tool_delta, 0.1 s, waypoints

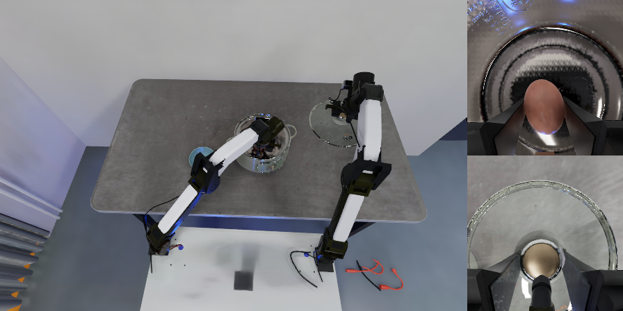R 422 763 630, 8 91 40, 98 -1 -19, 45. L 105 920 593, 1 92 40, 98 8 -21, 43. Camera 987, -1 86 51, 100 1 0

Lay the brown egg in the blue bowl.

R500500501500500500455 L501500499499500500494
